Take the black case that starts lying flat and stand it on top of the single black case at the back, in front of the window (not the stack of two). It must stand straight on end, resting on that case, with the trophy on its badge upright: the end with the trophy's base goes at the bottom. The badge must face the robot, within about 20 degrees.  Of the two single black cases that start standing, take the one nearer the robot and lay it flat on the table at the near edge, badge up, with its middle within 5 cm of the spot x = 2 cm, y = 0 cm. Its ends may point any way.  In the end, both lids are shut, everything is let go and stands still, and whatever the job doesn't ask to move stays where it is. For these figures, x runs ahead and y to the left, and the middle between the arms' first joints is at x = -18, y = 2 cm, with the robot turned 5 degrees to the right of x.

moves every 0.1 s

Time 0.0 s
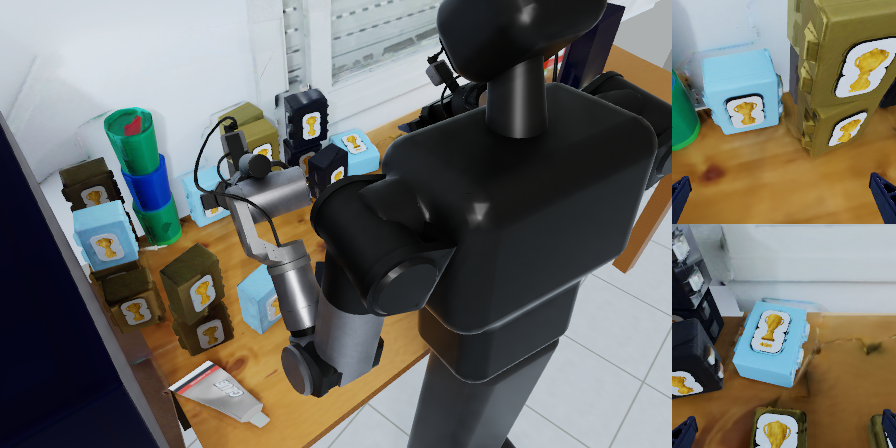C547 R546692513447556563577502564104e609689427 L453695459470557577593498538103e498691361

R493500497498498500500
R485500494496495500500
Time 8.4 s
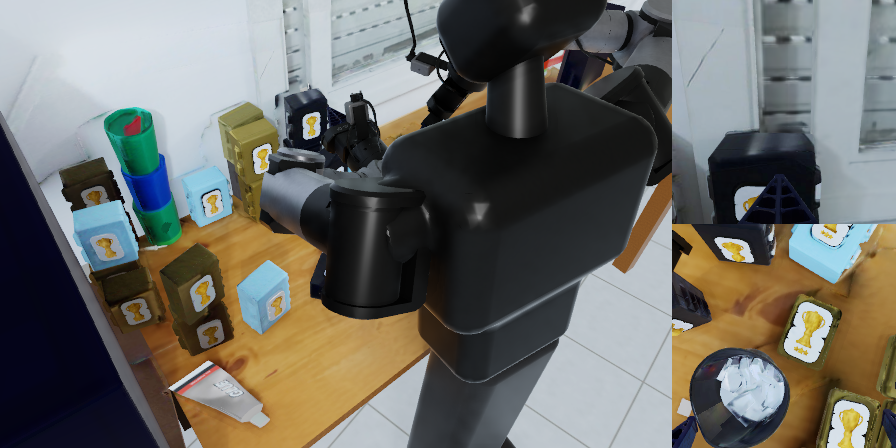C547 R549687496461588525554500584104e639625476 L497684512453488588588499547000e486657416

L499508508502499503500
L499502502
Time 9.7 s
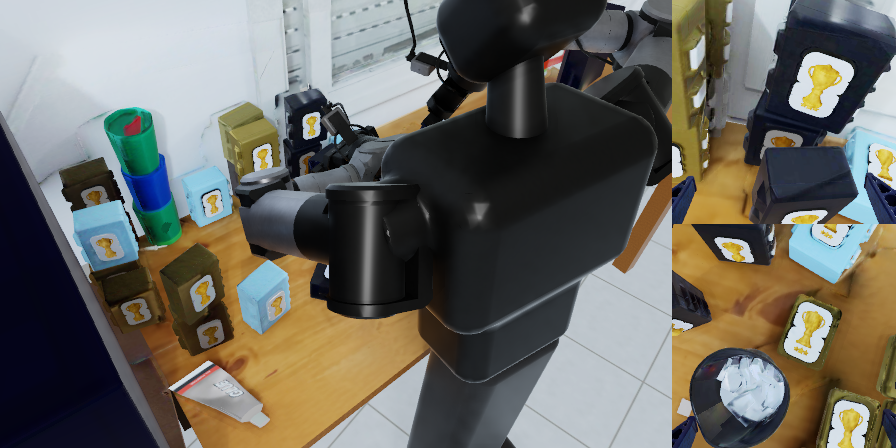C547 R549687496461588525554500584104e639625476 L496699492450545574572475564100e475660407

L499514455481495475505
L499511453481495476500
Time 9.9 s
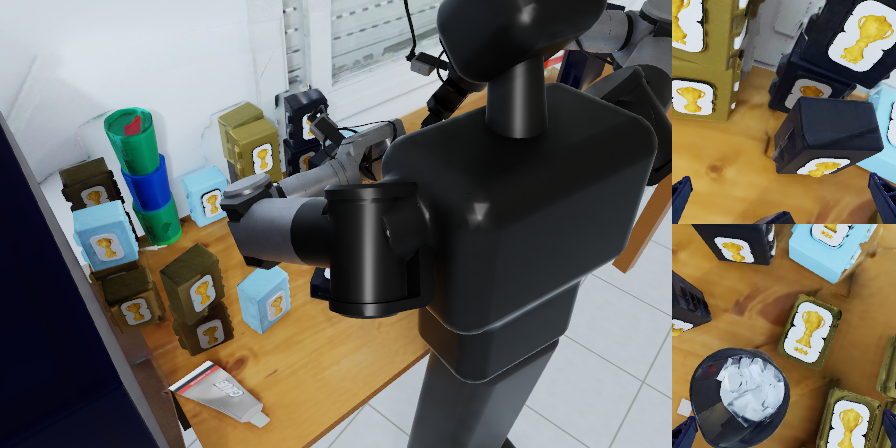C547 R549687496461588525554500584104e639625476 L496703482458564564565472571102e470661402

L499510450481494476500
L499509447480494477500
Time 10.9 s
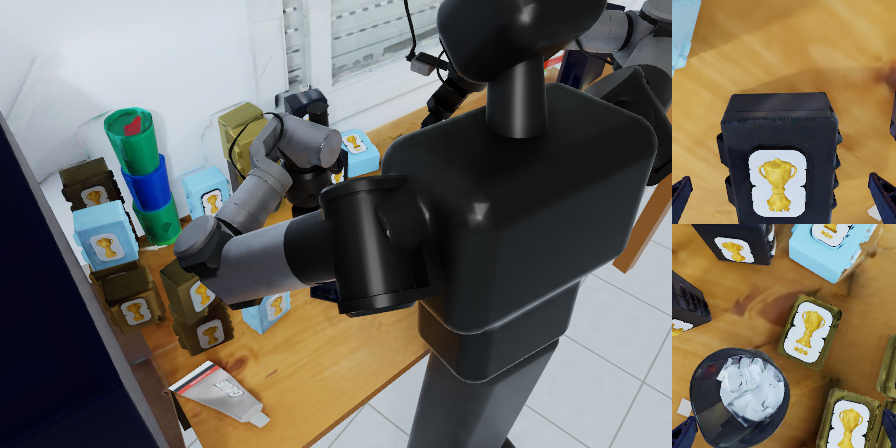C547 R549687496461588525554500584104e639625476 L493724439505600499527500596102e458662384

L499513499e492490499
L496503499
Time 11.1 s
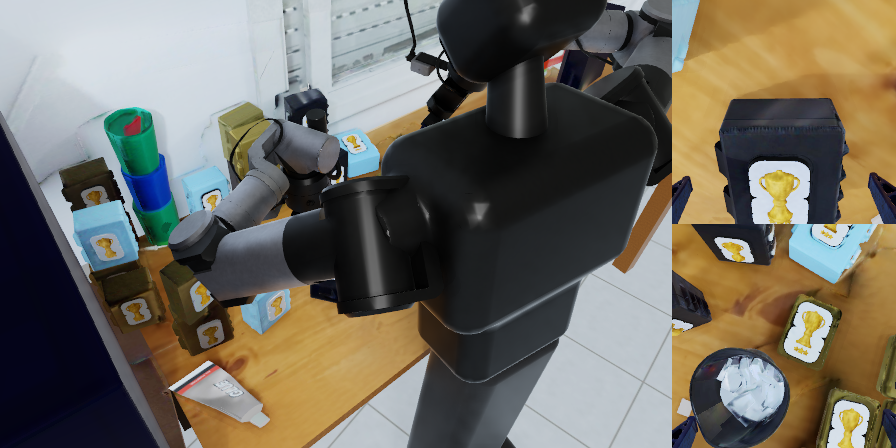C547 R549687496461588525554500584104e639625476 L493726438505600498526500597102e456660384

hold
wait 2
L500505500
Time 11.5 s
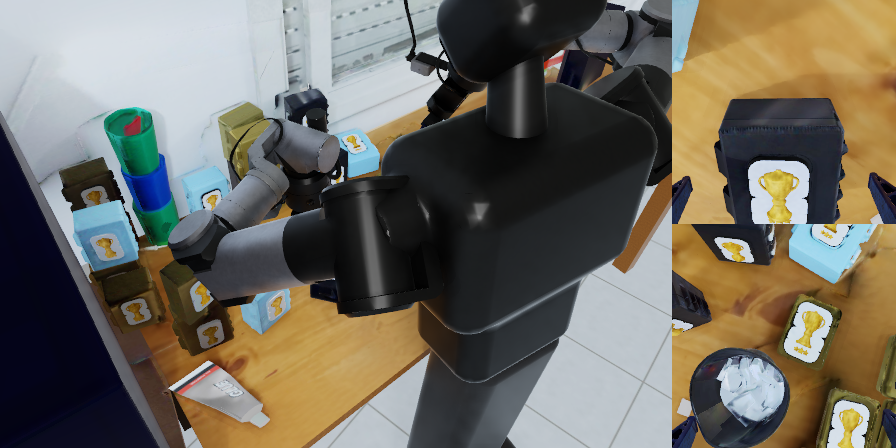C547 R549687496461588525554500584104e639625476 L493726438505600498526500597102e456660384

L500510500
L501520498
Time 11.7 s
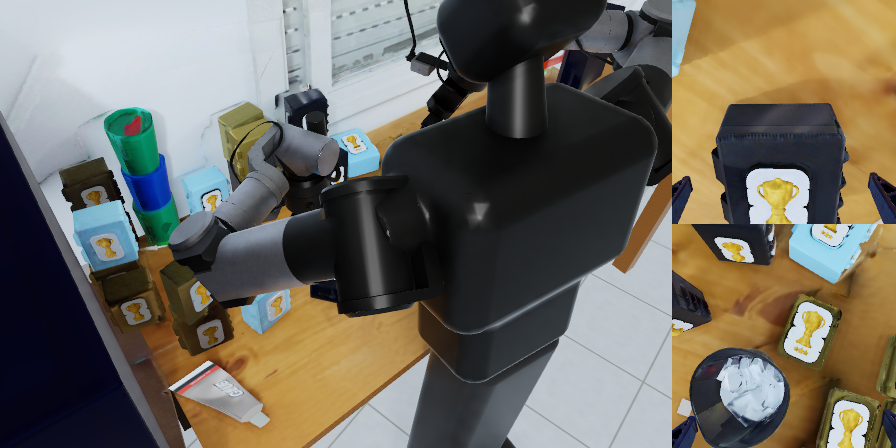C547 R549687496461588525554500584104e639625476 L492729439505600499526500597102e457660383

L503528499e500501499
L503532498e501502500
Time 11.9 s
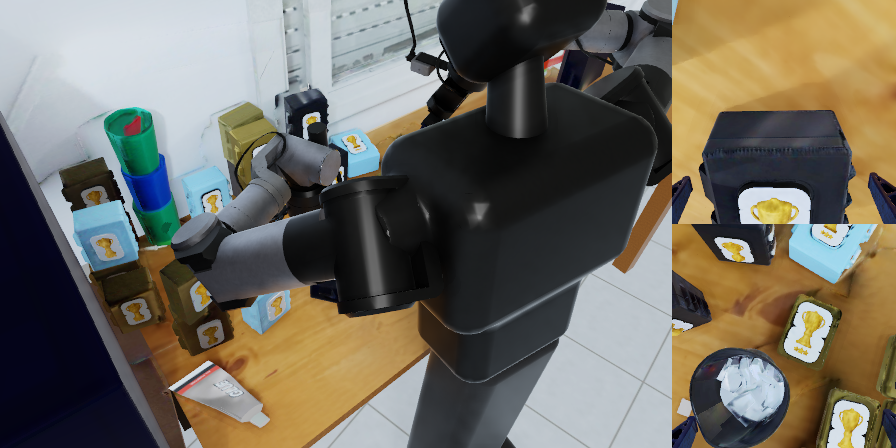C547 R549687496461588525554500584104e639625476 L494735439505600499526500597102e457661383

L500530498
L501523498
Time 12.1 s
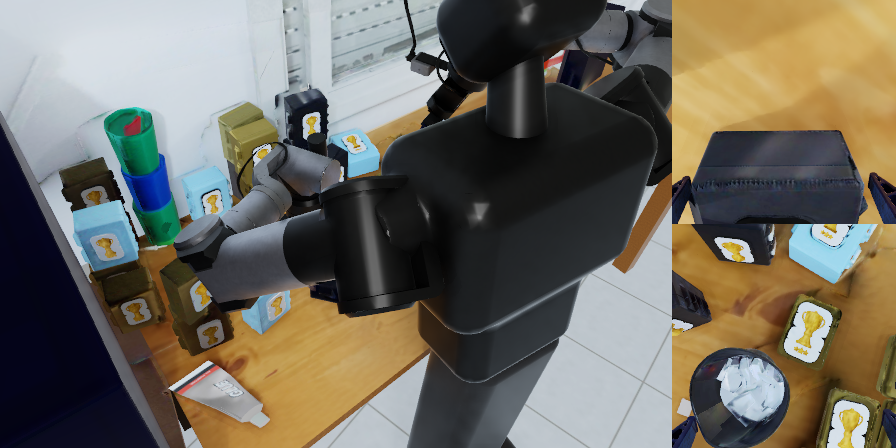C547 R549687496461588525554500584104e639625476 L493740438505600499526500597102e458662383

L502516498
L501508500500501500460
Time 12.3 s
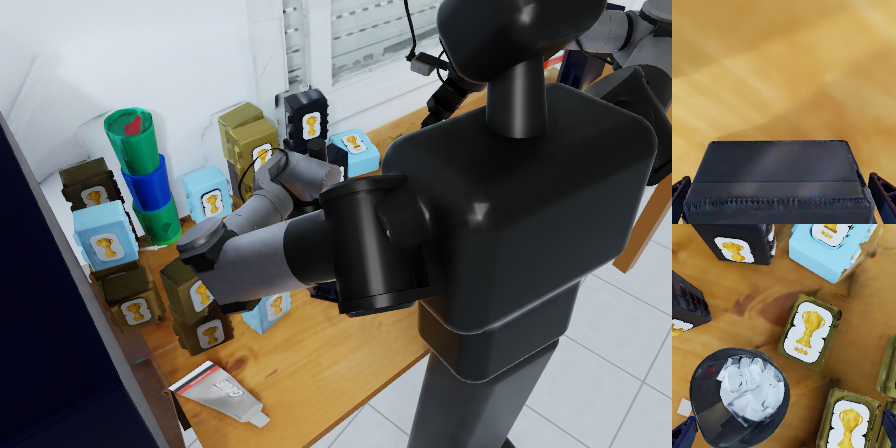C547 R549687496461588525554500584104e639625476 L493743438505600498526500597096e458663383

L502503499500501500460
L501500500500501500460
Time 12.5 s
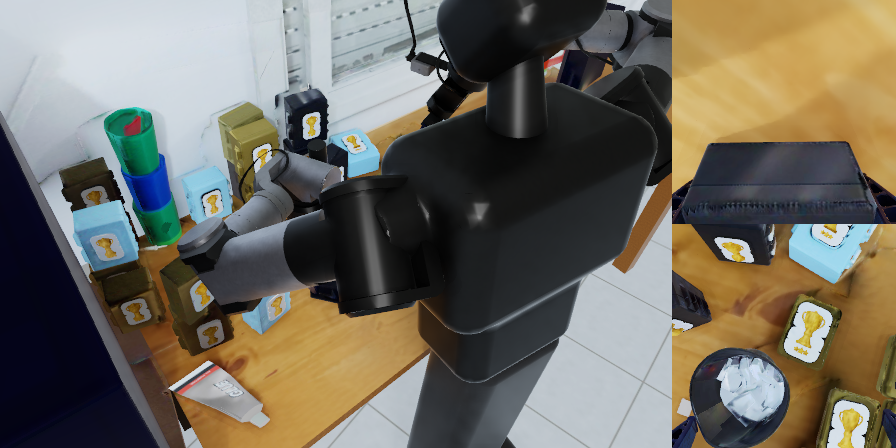C547 R549687496461588525554500584104e639625476 L493743438505600498526500596090e459663383

L501501500500501500460
L501501499500500500460
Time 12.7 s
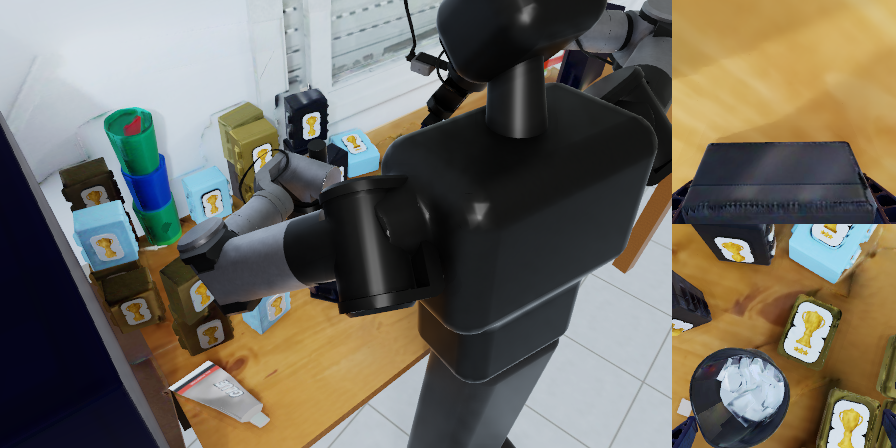C547 R549687496461588525554500584104e639625476 L493743438505600498527500596090e459663383

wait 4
L501494500
L501488500
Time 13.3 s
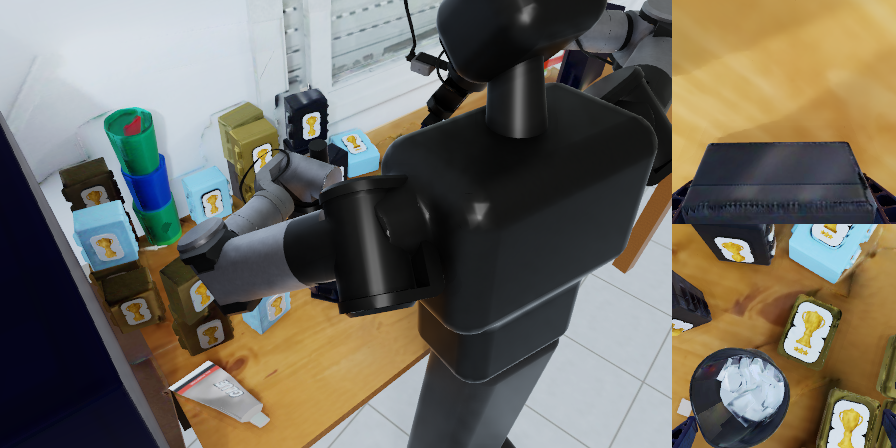C547 R549687496461588525554500584104e639625476 L494742438505600498526501596090e458663383

L500484501
L499483502
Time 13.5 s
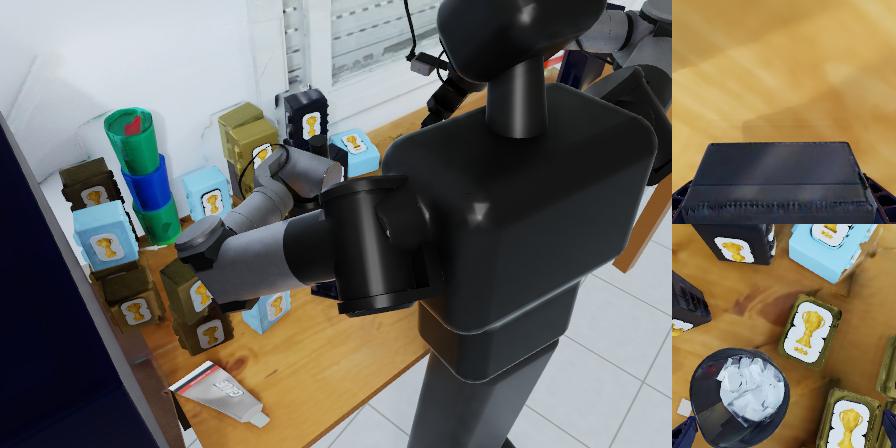C547 R549687496461588525554500584104e639625476 L494739438505600498526501596090e458662383

L500489501
L500495502
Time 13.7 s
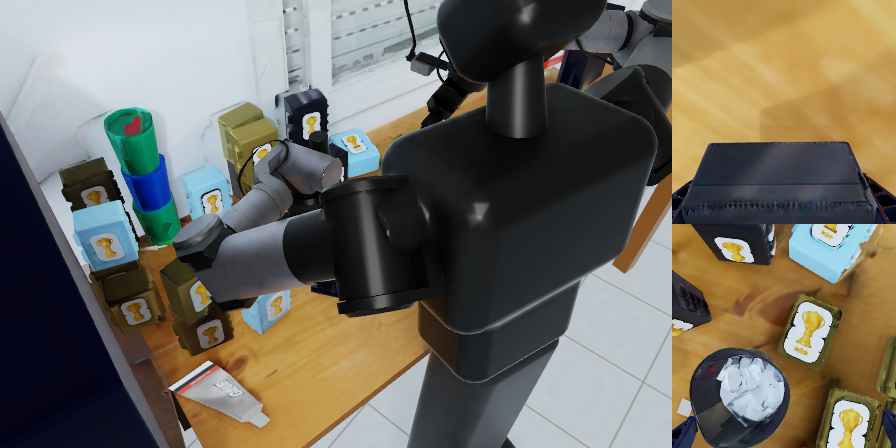C547 R549687496461588525554500584104e639625476 L494738438505600498526500596090e457662383

hold
hold
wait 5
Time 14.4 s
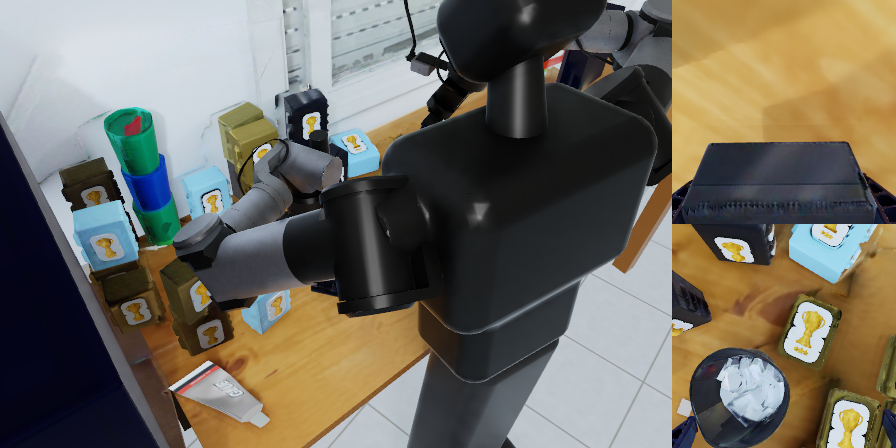C547 R549687496461588525554500584104e639625476 L494737438505600498526500596090e457661383

hold
L499493500
L499486500501501500490
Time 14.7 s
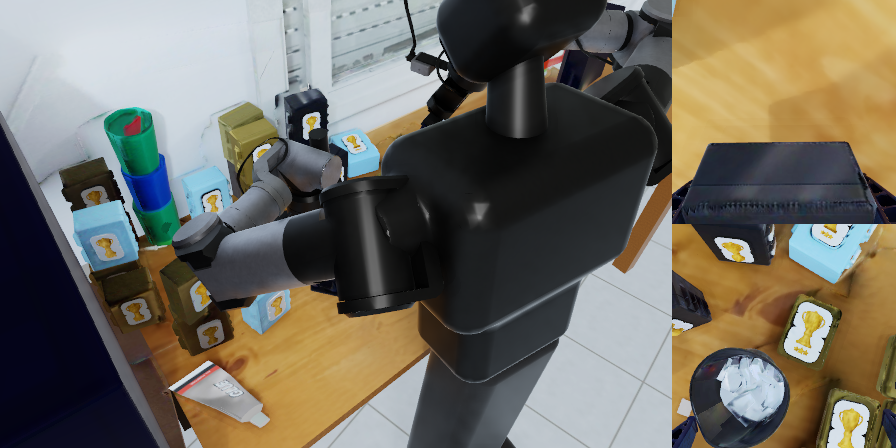C547 R549687496461588525554500584104e639625476 L494735438505600498527500596090e457661383

L499469506504506502490
L498457509507511504490
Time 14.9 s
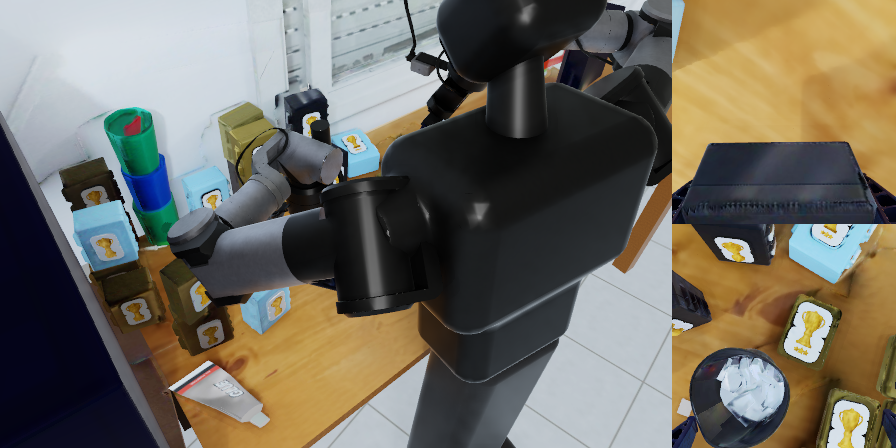C547 R549687496461588525554500584104e639625476 L493728439503600501532498595090e455658384

L495455518512517508490
L493459522514521511490e487469509
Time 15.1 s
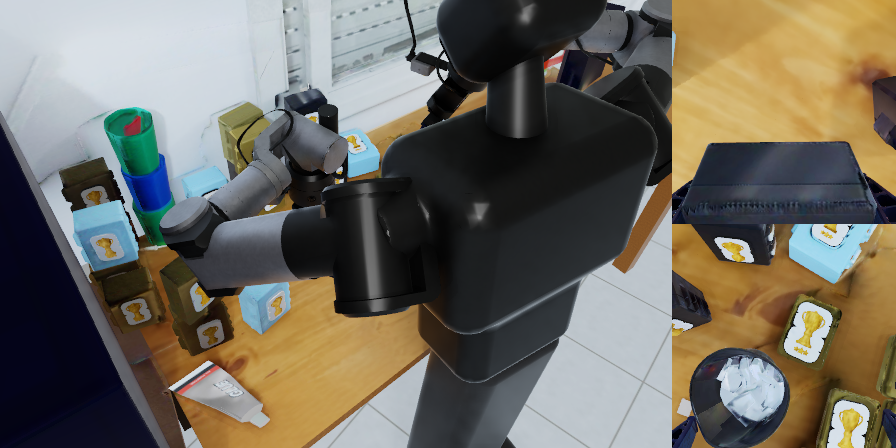C547 R549687496461588525554500584104e639625476 L492720443497599510544492589090e453653386

L490465525514522514490e489468511
L486471526514522516490
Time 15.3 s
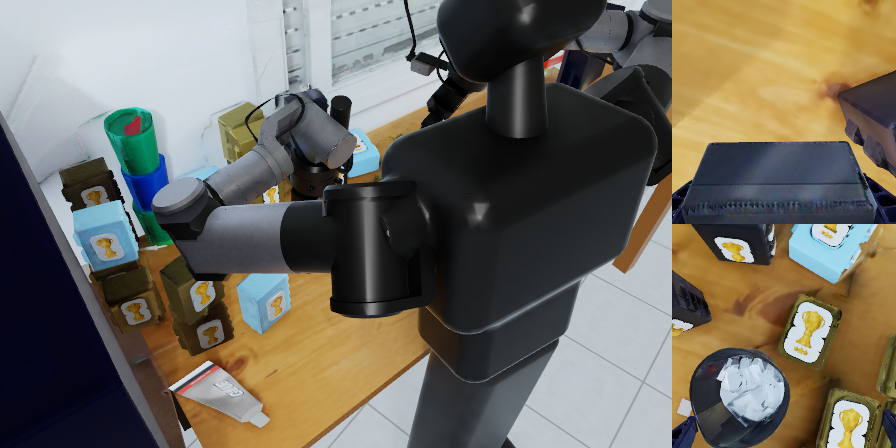C547 R549687496461588525554500584104e639625476 L489713448489597521559489580090e451647388

L482475526512520518490
L480476527511519519490
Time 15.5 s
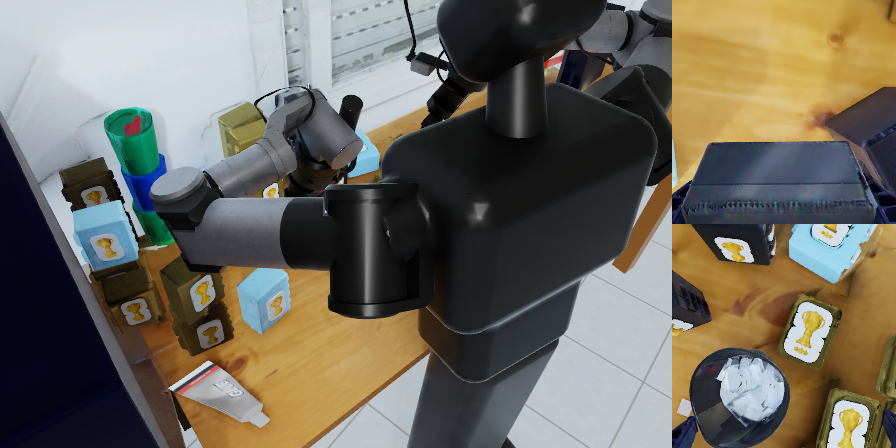C547 R549687496461588525554500584104e639625476 L485708454480593532571491570090e450643389

L478476529511517521490
L478476530511515522490e500480511
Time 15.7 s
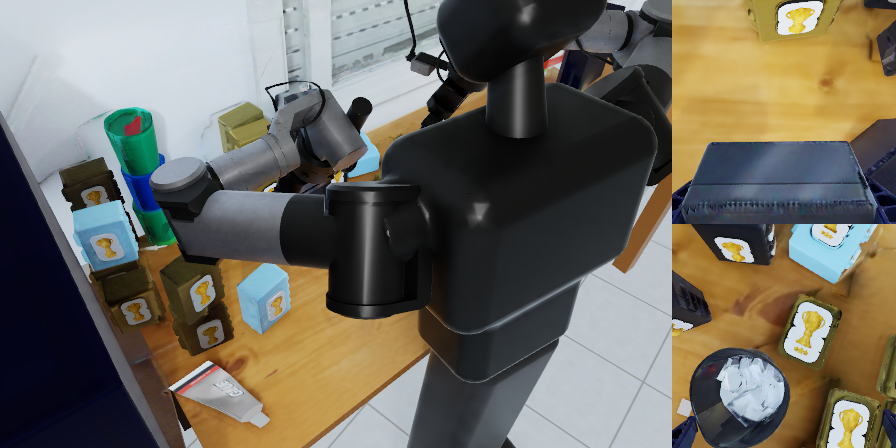C547 R549687496461588525554500584104e639625476 L480703460470586542580498561090e450640391

L483475533512513523490e503482516
L487472537514512524490
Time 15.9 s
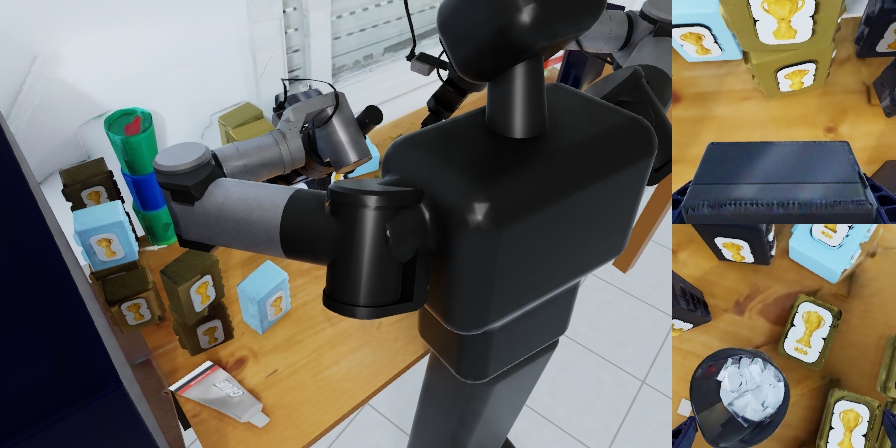C547 R549687496461588525554500584104e639625476 L476697468460575553584506554090e451637395

L502472542518509521490
L512473546521506517490
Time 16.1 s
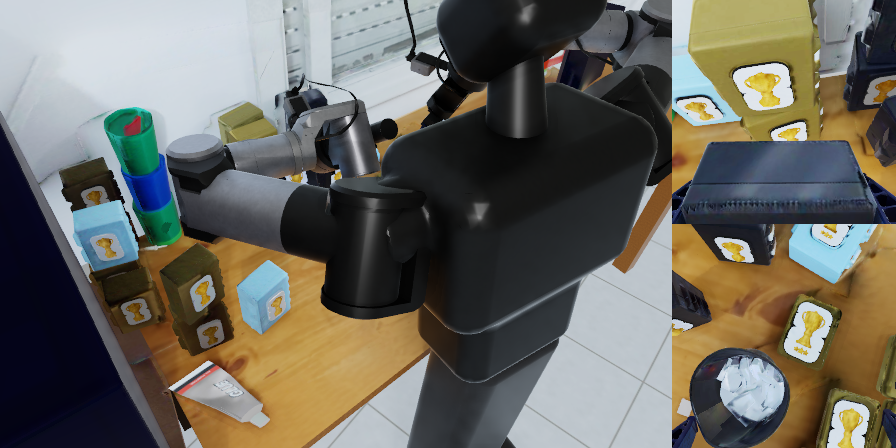C547 R549687496461588525554500584104e639625476 L477691477454560565586511550090e455638399

L524479547522503511490
L529484547523501506490
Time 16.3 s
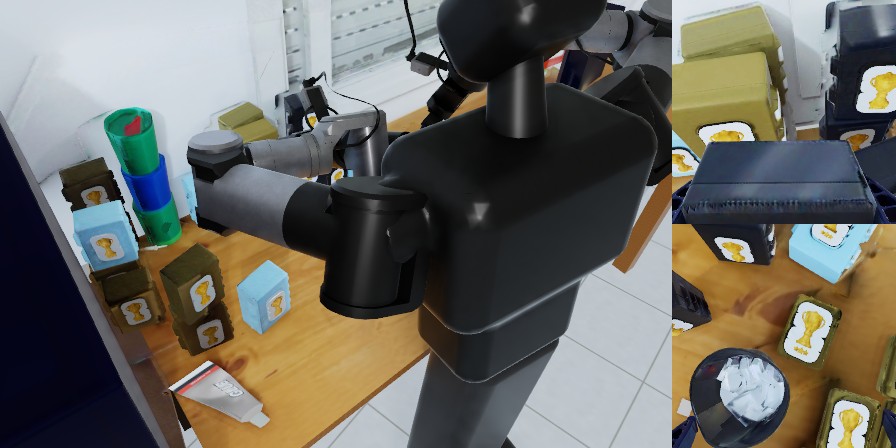C547 R549687496461588525554500584104e639625476 L482686487452545575586508551090e460641405

L531493549523501505490
L528499551523500505490
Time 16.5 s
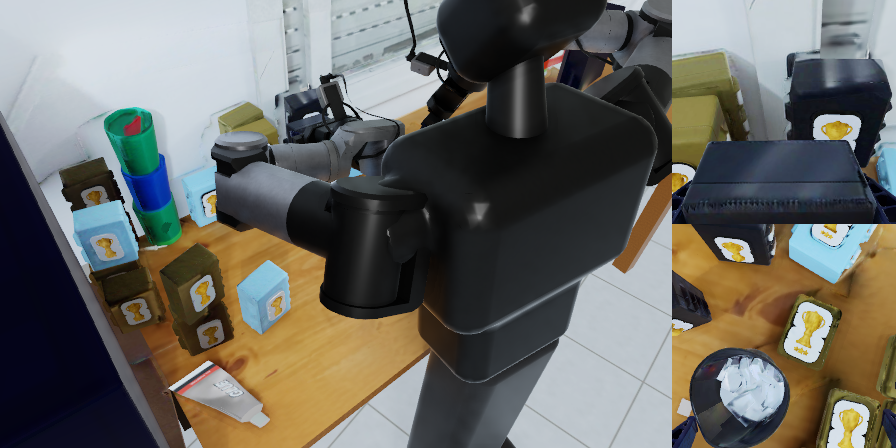C547 R549687496461588525554500584104e639625476 L489684498451530582586502551090e468645411

L524504547519501507490
L519505542517502509490
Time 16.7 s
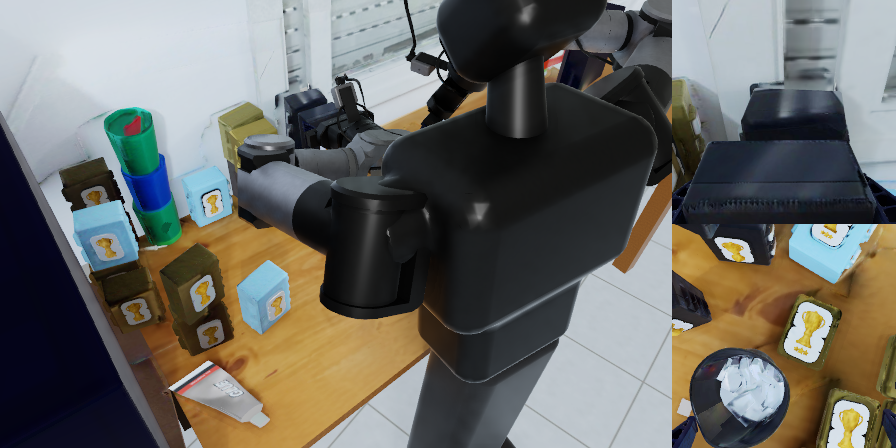C547 R549687496461588525554500584104e639625476 L494685507451516586587499550090e476650415

L511506527511501507490e528522505
L506508515506501505490e518518499
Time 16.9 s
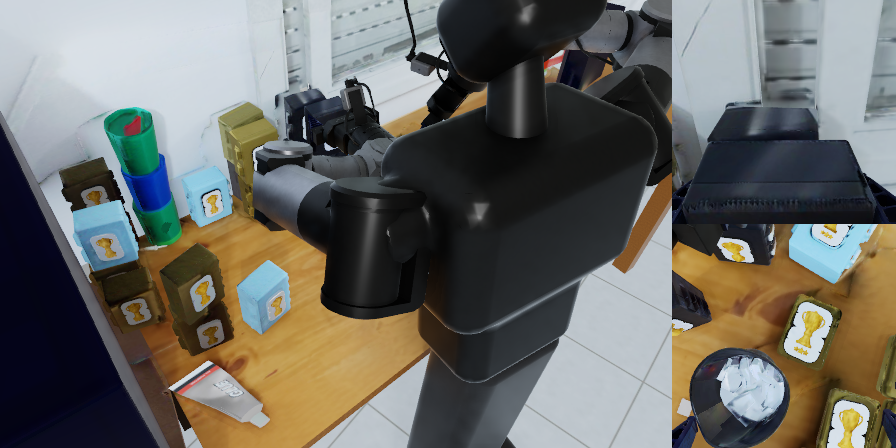C547 R549687496461588525554500584104e639625476 L496686512451507587587499549090e482653416

L501506506503500502490
L501502502
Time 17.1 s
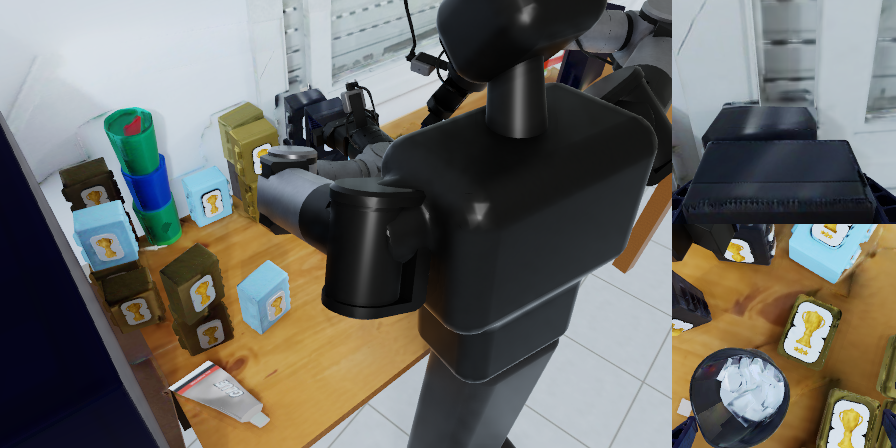C547 R549687496461588525554500584104e639625476 L496687513451506587587500549090e483655416

hold
hold
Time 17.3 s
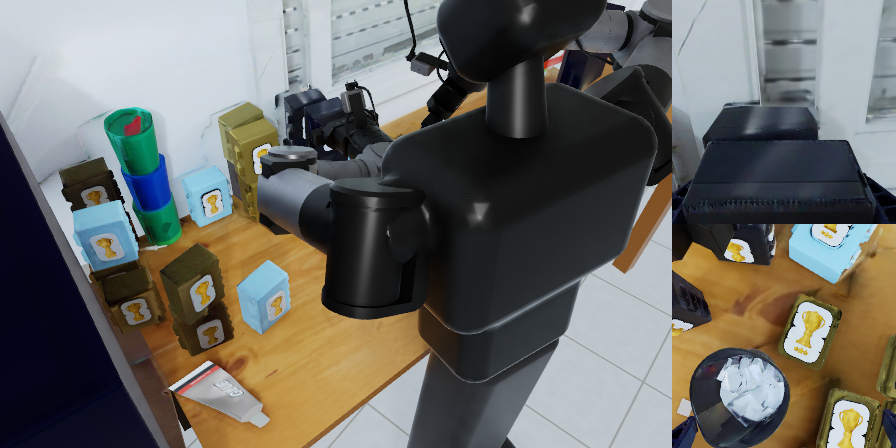C547 R549687496461588525554500584104e639625476 L496687513451506587587500549090e483655416

hold
hold
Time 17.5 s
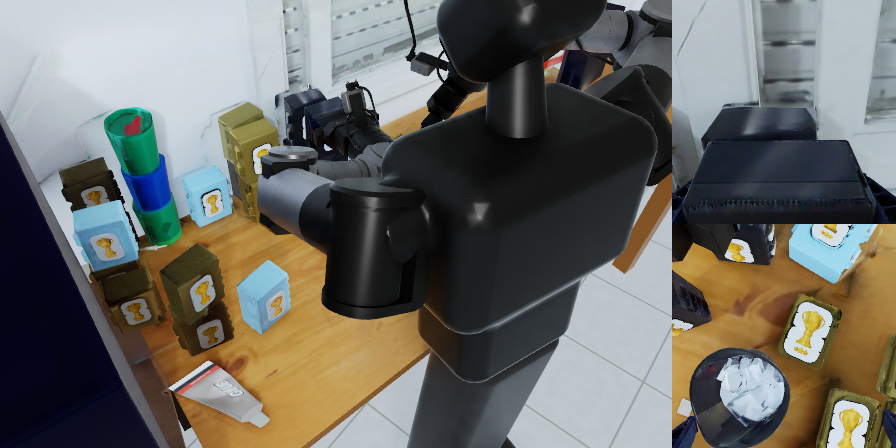C547 R549687496461588525554500584104e639625476 L496687513451505587587500549090e483655416

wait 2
L500502500
L500504500
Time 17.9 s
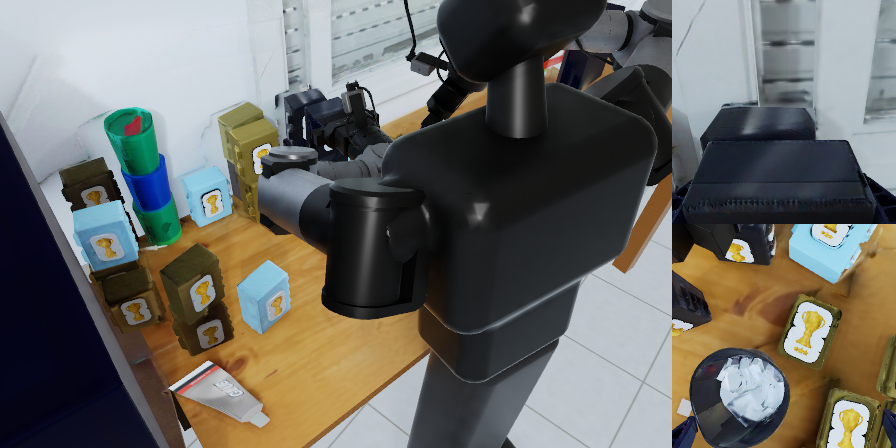C547 R549687496461588525554500584104e639625476 L496687513451505587587499549090e484655415

L500507499
L500509500
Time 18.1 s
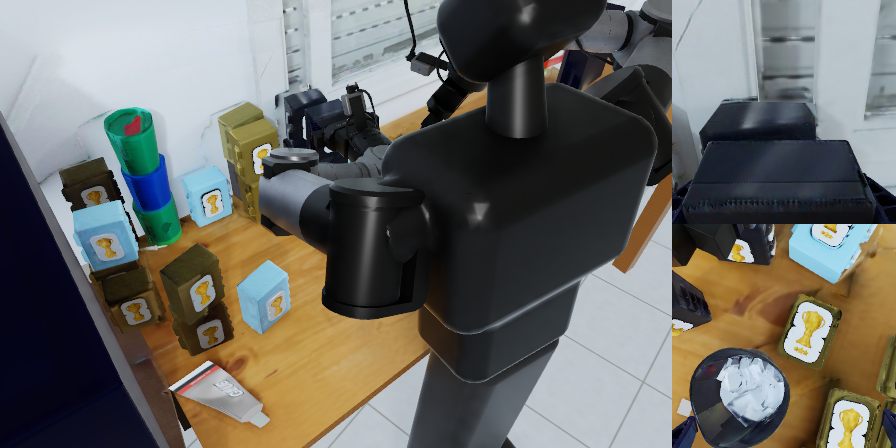C547 R549687496461588525554500584104e639625476 L496689513451505587587499549090e484656415

L500508500
L500506500
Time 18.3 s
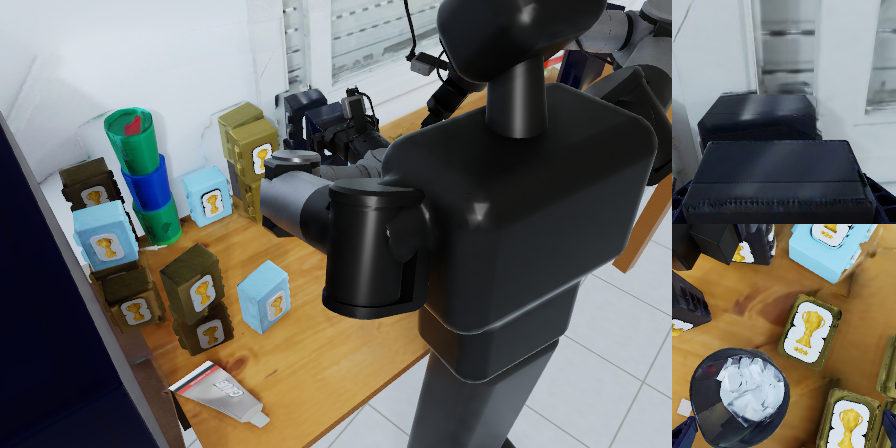C547 R549687496461588525554500584104e639625476 L496690513451505587587500549090e485657415

L500503500500500500514
L500501500500500500514
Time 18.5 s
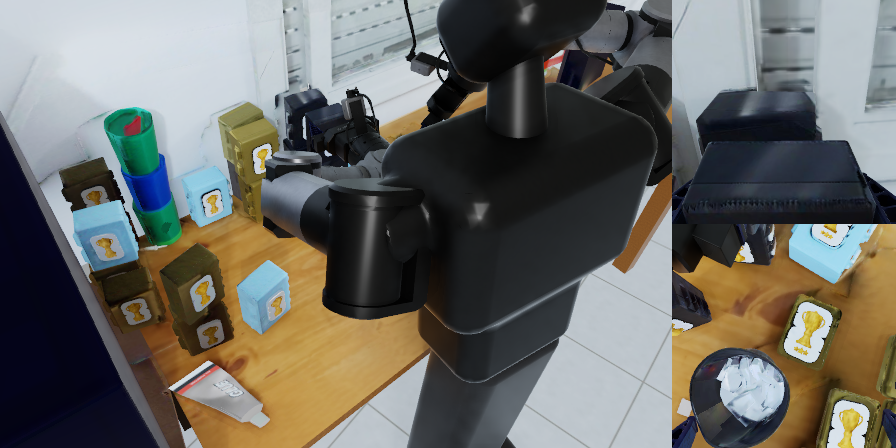C547 R549687496461588525554500584104e639625476 L496691513451505587587500549096e485657415

L499500500500500500512
hold
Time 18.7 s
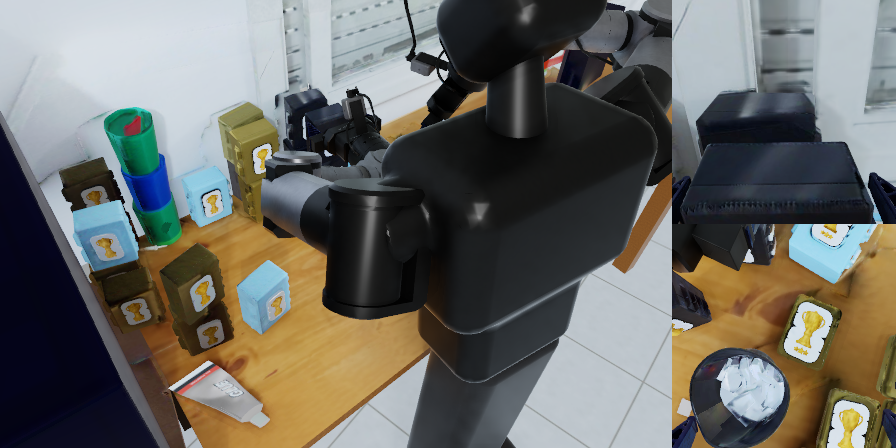C547 R549687496461588525554500584104e639625476 L496691513451505587587499549102e485657415

hold
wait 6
L505495492
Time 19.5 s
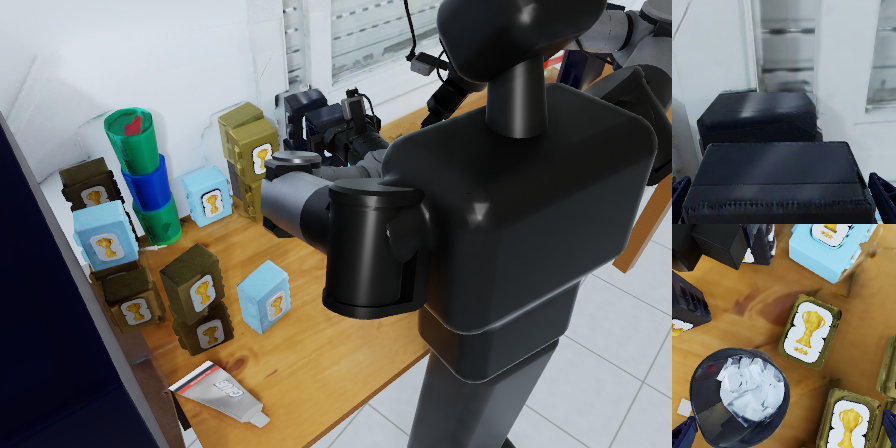C547 R549687496461588525554500584104e639625476 L496690513451505587587500549102e485657415

L509490485
L509483478499500500500
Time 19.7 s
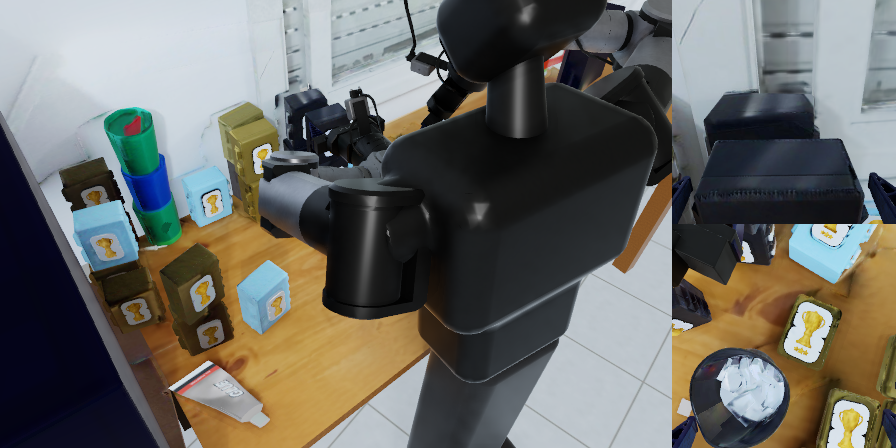C547 R549687496461588525554500584104e639625476 L498688509451505587587500549102e483656415

L506479474498499499500
L484475481493498496500
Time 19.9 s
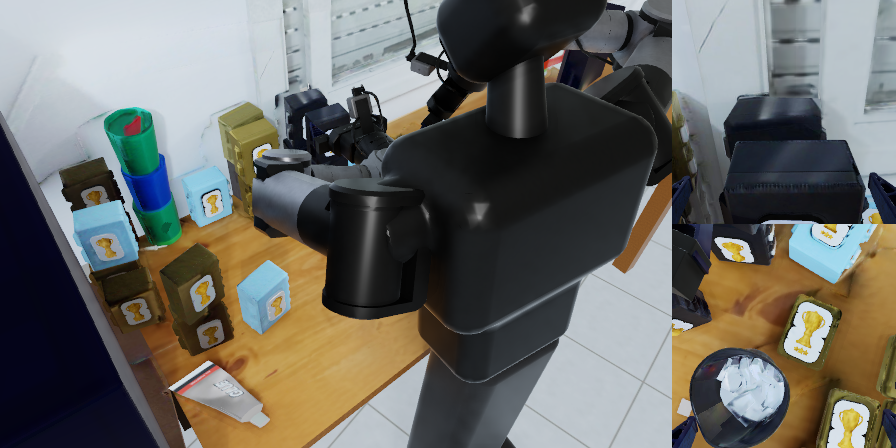C547 R549687496461588525554500584104e639625476 L498684504450509586587500550102e479654413

L462474488488497493500e460485483
R493506496501498501500 L446469486484499491500e447478471
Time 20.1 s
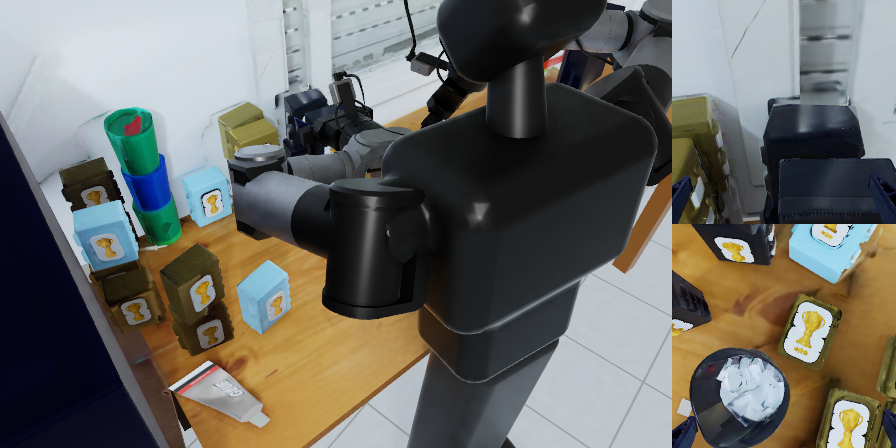C547 R549687496460588525554500584104e638625476 L488679501449521583586502552102e470650409

R487511493503495503500 L446475479480503488500
R474522481504490507500 L446469474483504490500
